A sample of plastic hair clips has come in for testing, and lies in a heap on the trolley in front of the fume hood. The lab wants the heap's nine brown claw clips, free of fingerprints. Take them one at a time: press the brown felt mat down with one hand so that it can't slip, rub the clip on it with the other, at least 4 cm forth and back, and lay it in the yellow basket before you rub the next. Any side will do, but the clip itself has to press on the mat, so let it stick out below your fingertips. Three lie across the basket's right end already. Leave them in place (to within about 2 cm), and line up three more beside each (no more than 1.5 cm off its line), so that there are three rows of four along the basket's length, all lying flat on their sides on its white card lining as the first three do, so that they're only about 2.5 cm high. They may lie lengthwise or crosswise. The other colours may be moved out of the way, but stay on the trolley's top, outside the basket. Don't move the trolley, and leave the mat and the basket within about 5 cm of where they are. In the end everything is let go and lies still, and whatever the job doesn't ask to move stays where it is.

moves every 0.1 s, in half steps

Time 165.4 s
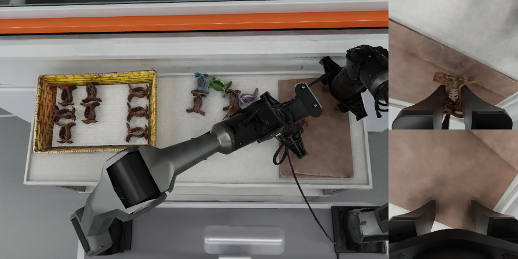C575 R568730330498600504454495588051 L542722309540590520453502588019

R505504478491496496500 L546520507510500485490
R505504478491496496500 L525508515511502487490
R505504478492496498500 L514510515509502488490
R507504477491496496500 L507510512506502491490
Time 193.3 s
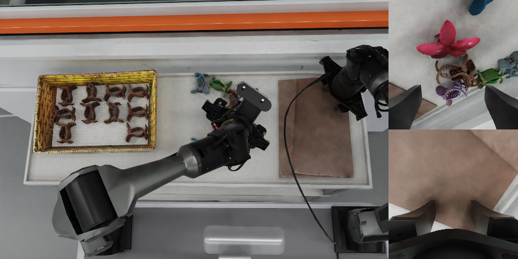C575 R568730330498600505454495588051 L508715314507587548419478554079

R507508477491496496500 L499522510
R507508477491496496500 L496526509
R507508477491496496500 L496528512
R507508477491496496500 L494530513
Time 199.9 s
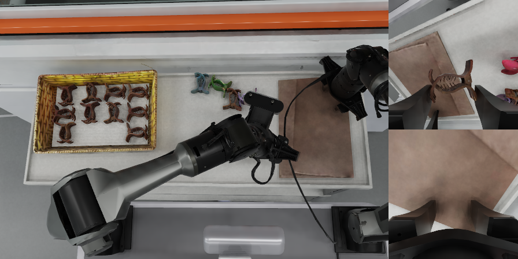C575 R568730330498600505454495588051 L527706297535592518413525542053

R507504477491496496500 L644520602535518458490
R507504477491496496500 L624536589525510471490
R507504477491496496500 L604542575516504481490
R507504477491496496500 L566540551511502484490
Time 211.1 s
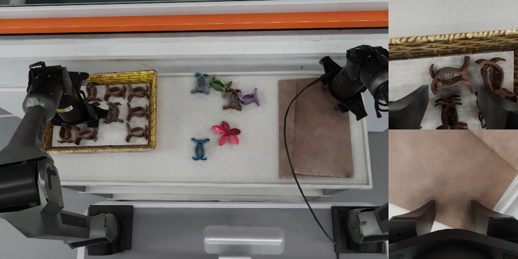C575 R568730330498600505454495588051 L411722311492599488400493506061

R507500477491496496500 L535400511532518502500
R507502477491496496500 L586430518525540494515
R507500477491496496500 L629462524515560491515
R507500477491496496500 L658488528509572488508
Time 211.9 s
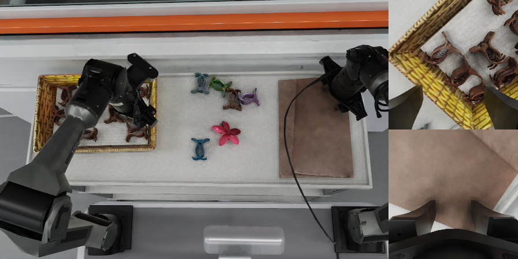C575 R568730330498600505454495588051 L450711319500600506426496567076

R507502477491496496500 L671496539511576484500
R507500477491496496500 L672494536511576484500
R507500477491496496500 L672492536513576483500
R507500477491496496500 L672488533512578481500
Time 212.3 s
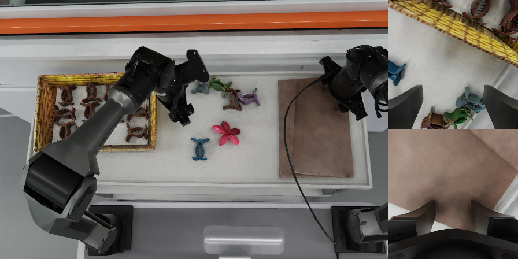C575 R568730330498600505454495588051 L476712324508599507461497592076

R507500477491496496500 L674486532514578480500
R507502477491496496500 L669486528511574479500
R507500477491496496500 L661488522507572481500
R507500477491496496500 L617510511502550487500
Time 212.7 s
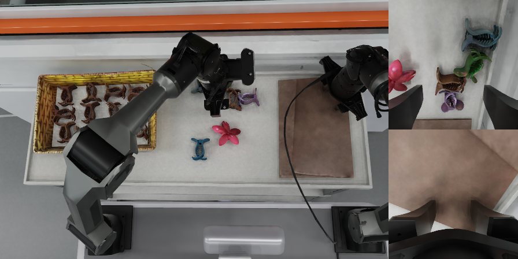C575 R568730330498600505454495588051 L501715330517598504502495600076

R507502477491496496500 L574530502496530493500
R507502477491496496500 L540536497492514495500
R507500477491496496500 L527530495491506496500
R507502477491496496500 L525504494496502493500
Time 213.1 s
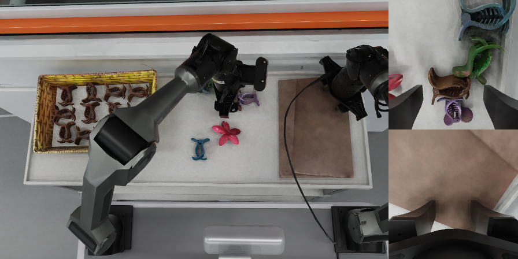C575 R568730330498600505454495588051 L505725331514599497512501599076

R507502477491496496500 L523482495501500490500
R507500477491496496500 L521478492501500490500
R507502477491496496500 L520478490501500490500
R507502477491496496500 L518478491499500491500
R507500477491496496500 L518478491499500491500
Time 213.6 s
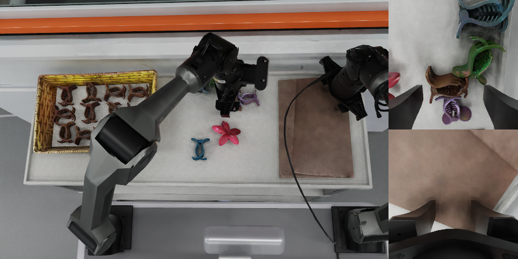C575 R568730330498600505454495588051 L506725331515599497511501599076

R507502477491496496500 L516480492500500493500
R507502477491496496500 L513482494503500493500
R507502477491496496500 L508482498
R507502477491496496500 L503486501
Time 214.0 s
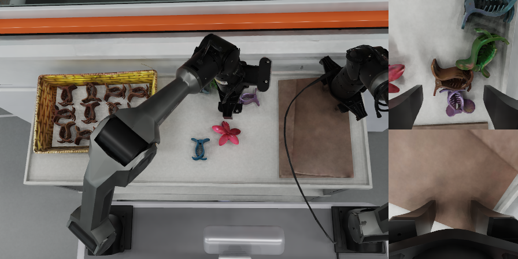C575 R568730330498600505454495588051 L508724330517598497512501599076

R507502477491496496500 L499492503
R507502477491496496500
R507502477491496496500
R507502477491496496500
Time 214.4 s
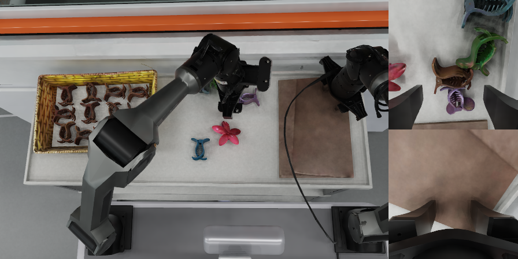C575 R568730330498600505454495588051 L508723330517598497512501599076

R507502477491496496500
R507502477491496496500
R507502477491496496500
R507502477491496496500 L502514503
R507502477491496496500 L505530501
R507502477491496496500 L507540500
R507502477491496496500 L509546499
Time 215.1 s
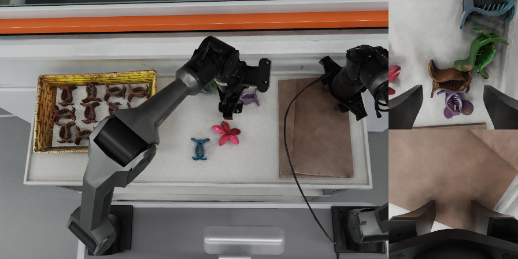C575 R568730330498600505454495588051 L508726330518598499511499599076

R507502477491496496500 L508538498
R507502477491496496500 L505524497
R507502477491496496500 L505514497
R507502477491496496500 L504510495
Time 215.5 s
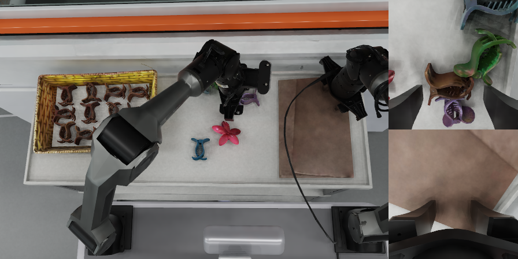C575 R568730330498600505454495588051 L509729330518598498511500599076

R507502477491496496500 L502510496498502501460
R507502477491496496500 L502510496498502501460
R507502477491496496500 L502508496498502501460
R507504477491496496500 L503508498498502501460
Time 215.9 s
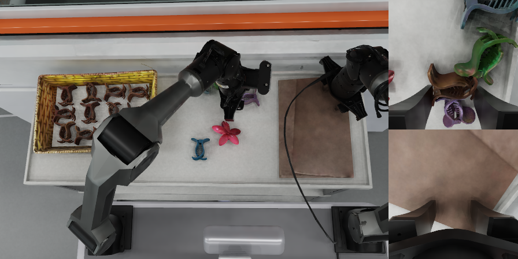C575 R568730330498600505454495588051 L509729330518598498511500599050

R507504477491496496500 L502506499498502501460
R507504477491496496500 L501506497498502501460
R507504477491496496500 L501506497
R507504477491496496500 L499506498
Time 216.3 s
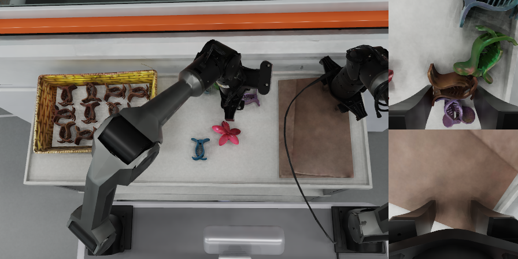C575 R568730330498600505454495588051 L509729330518598498512500599050

R507504477491496496500 L499506498
R507504477491496496500 L499506498
R507504477491496496500 L498506497
R507504477491496496500 L498504497
R507504477491496496500 L499504498
R507504477491496496500 L498506497
R507504477491496496500 L499482498502498499490
R507504477491496496500 L497458499505498497490
R507504477491496496500 L497434499508498493490
R507504477491496496500 L496412500511498491490
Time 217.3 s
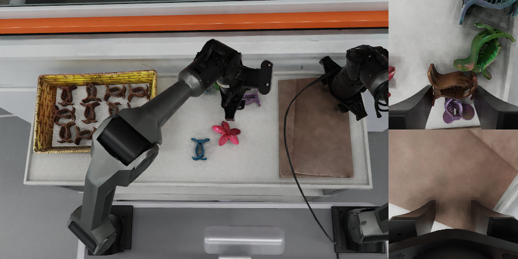C575 R568730330498600505454495588051 L510728330519598499512499599050

R507504477491496496500 L495396503514496489490
R507504477491496496500 L495394503514496489490
R507504477491496496500 L495404489512494493490
R507504477491496496500 L499414475509494495490
